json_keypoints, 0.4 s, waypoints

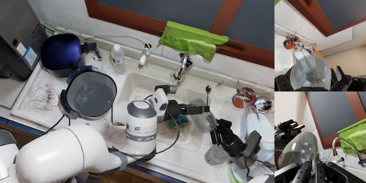R 409 -257 302, 47 84 27, 87 -39 -32, 8. L 423 -209 351, 45 -85 -26, -24 -40 88, 88. Camera 87 -59 1193, 35 12 -93, 32 -95 0
{"right": {"points": [352.0, -357.7, 269.9, 396.5, -251.4, 306.1, 420.7, -262.2, 297.3]}, "left": {"points": [369.2, -106.1, 381.9, 410.0, -230.2, 398.6, 436.4, -187.0, 302.7]}}

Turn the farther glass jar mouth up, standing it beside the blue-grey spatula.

{"right": {"points": [362.3, -370.9, 275.6, 408.7, -262.6, 300.4, 426.2, -270.6, 294.5]}, "left": {"points": [345.4, -59.1, 388.4, 385.3, -183.7, 403.8, 412.1, -139.7, 308.4]}}
